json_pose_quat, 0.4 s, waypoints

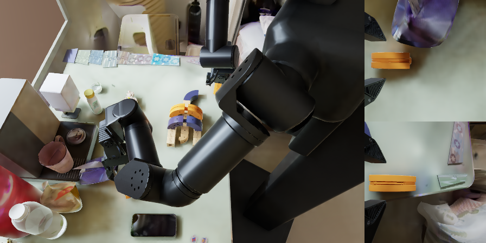R 262 -212 77, 15 -37 -92, -93 -36 -1, 61. L 343 381 82, -16 16 -97, -70 -71 0, 61. Camera -10 539 986, 28 -45 -85, -85 -53 0
{"right": {"position": [0.262, -0.212, 0.077], "rotation": [0.113, 0.806, -0.556, 0.170], "gripper": 0.061}, "left": {"position": [0.343, 0.381, 0.082], "rotation": [0.045, -0.919, 0.378, 0.104], "gripper": 0.061}}

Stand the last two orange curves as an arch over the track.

{"right": {"position": [0.258, -0.212, 0.076], "rotation": [0.115, 0.804, -0.559, 0.164]}, "left": {"position": [0.342, 0.380, 0.081], "rotation": [0.043, -0.919, 0.377, 0.103], "gripper": 0.062}}
